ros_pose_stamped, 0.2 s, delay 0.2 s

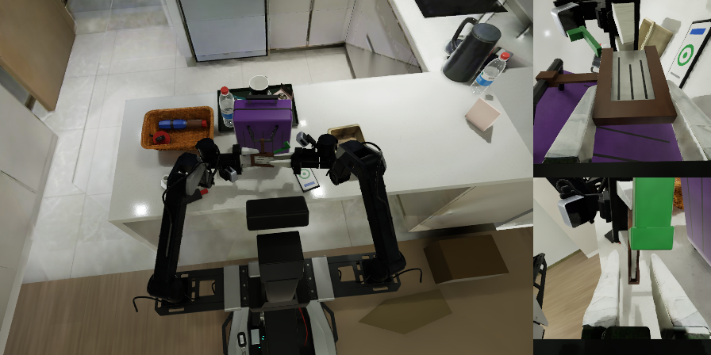R 396 -33 151, 20 97 -11, 89 -23 -39, 26. L 411 30 144, -6 -100 0, -41 2 -91, 58. Camera -141 27 1065, 46 -3 -89, -10 -100 -2
right_pose: {position: {x: 0.3961, y: -0.0333, z: 0.1514}, orientation: {x: -0.663, y: -0.344, z: -0.421, w: 0.515}}
right_gripper: {position: 0.0260}
left_pose: {position: {x: 0.4114, y: 0.0296, z: 0.1445}, orientation: {x: 0.126, y: -0.695, z: 0.688, w: 0.169}}
left_gripper: {position: 0.0579}

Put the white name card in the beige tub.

right_pose: {position: {x: 0.3979, y: -0.0267, z: 0.1497}, orientation: {x: -0.664, y: -0.344, z: -0.419, w: 0.515}}
right_gripper: {position: 0.0000}
left_gripper: {position: 0.0174}
